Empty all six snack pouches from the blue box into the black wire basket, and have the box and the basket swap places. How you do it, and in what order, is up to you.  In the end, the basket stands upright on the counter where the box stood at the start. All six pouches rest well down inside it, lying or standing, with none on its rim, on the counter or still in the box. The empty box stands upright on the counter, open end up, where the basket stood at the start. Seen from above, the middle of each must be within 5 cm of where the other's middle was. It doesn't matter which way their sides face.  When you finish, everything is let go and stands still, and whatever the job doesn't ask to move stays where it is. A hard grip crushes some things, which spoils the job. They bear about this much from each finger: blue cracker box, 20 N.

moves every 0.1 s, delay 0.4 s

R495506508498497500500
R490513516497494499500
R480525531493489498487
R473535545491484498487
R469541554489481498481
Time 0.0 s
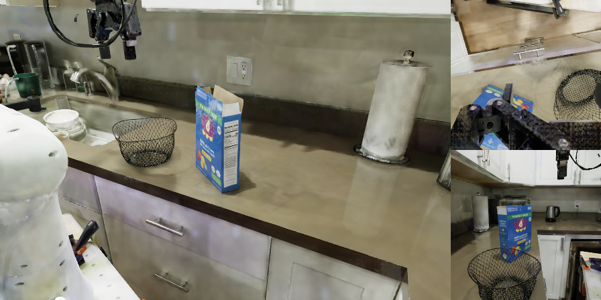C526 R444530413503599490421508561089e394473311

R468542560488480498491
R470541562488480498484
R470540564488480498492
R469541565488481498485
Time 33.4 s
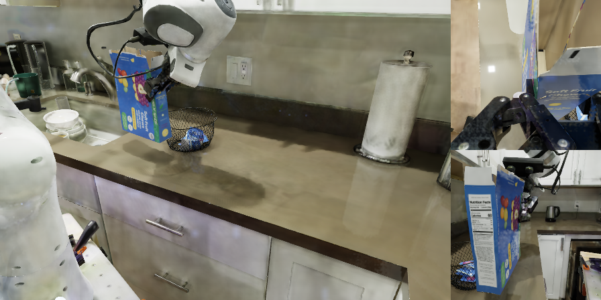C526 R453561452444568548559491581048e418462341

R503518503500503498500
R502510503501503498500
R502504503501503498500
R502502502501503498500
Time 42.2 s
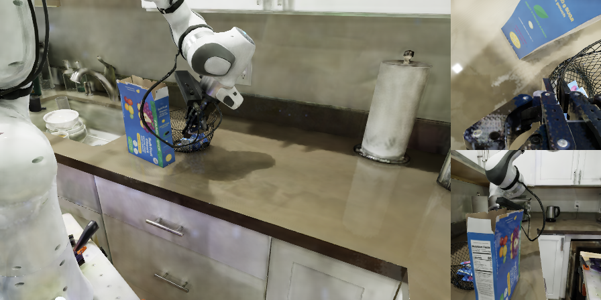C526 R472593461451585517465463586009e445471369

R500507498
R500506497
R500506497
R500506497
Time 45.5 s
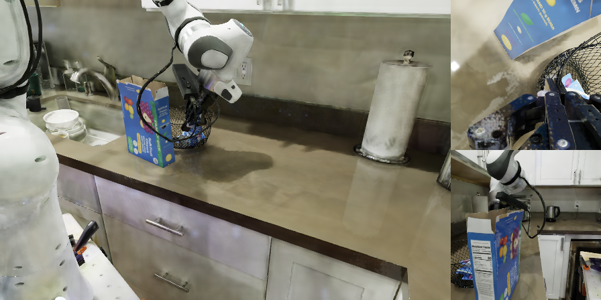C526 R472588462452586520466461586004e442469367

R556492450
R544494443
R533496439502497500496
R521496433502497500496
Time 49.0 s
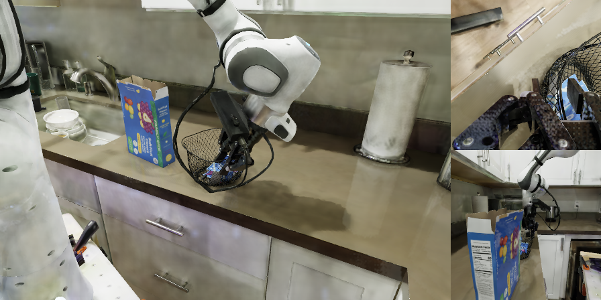C526 R500593412452586519466462586040e445466354

R502498500
R501498500
hold
hold
R507484496500500501522
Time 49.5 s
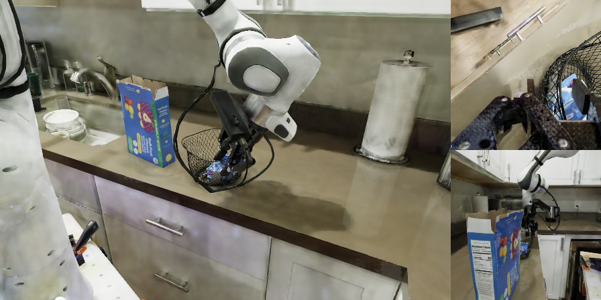C526 R500593412452586519466461586046e445466354

R515469493500500501522
R521455490499500501540
R525447486499500501530
R517461488498499500521
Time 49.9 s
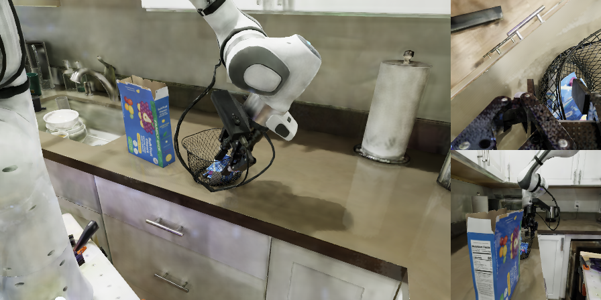C526 R501593412453586520466461586048e444466354

R508477491497500501511
R500493494496500501500
R496501496496500502500
R496503496495500502500
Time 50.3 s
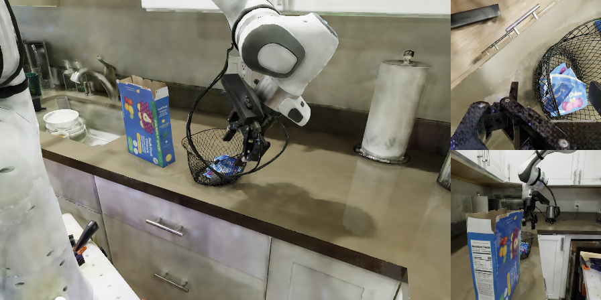C526 R507581411453585522466459585083e443466352

R496503496495500502500
R498503497496500502500
R499502500
R500502502
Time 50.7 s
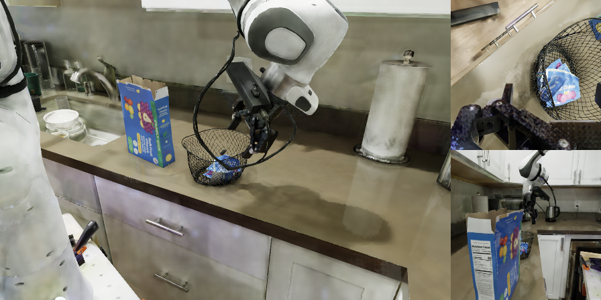C526 R509577410453586523466459584089e442465351

R501502503
R501501502
R501500501
hold
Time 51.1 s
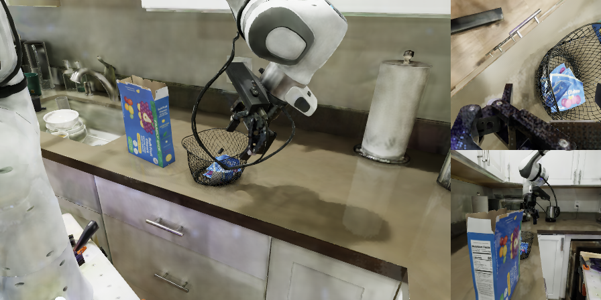C526 R508577408452585520467461586089e442465351

hold
hold
hold
hold
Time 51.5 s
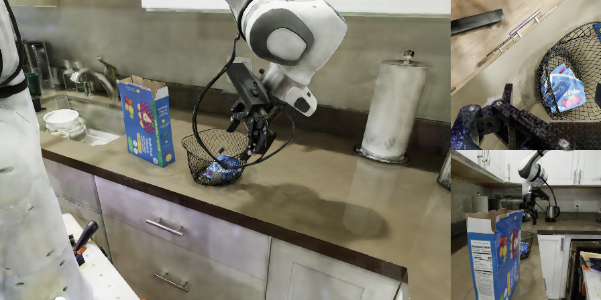C526 R508578409452585519466462586089e443465351

hold
hold
hold
hold
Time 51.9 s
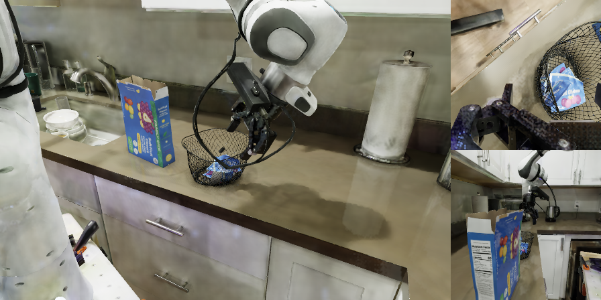C526 R508578409452585519466462586089e443465351

hold
hold
hold
hold
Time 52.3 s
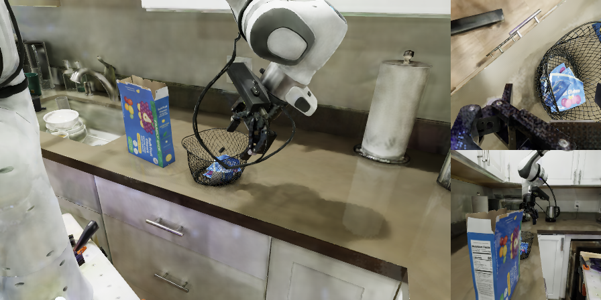C526 R508578409452585519466462586089e443465351

hold
hold
hold
hold
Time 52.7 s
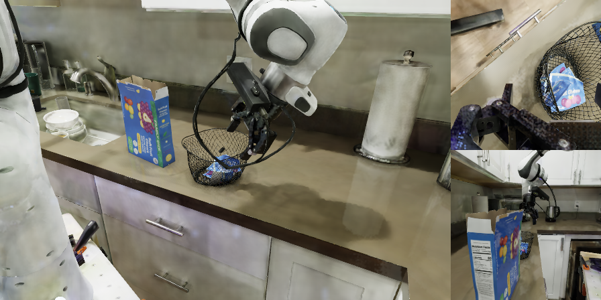C526 R508578409452585519466462586089e443465351

done
